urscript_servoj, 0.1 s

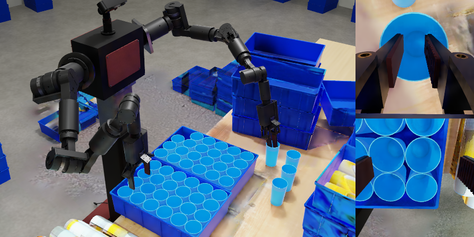R joints -65 49 121 -110 62 143 29, 446 -430 195, 3 1 -100, 2 -100 -1, 86. L joints -10 70 25 -39 -119 55 -20, 741 175 95, 32 -11 -94, -33 -95 0, 25. Camera 1207 -1295 1268, -46 68 -56, 83 56 0
servoj([-1.1341, 0.8625, 2.1171, -1.9139, 1.0863, 2.4884, 0.5107]) # right
rq_move(0) # right
servoj([-0.1701, 1.2234, 0.4355, -0.6738, -2.0741, 0.9674, -0.3565]) # left
rq_move(181) # left

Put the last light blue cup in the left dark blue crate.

servoj([-0.1701, 1.2234, 0.4355, -0.6737, -2.0740, 0.9666, -0.3565]) # left
rq_move(157) # left
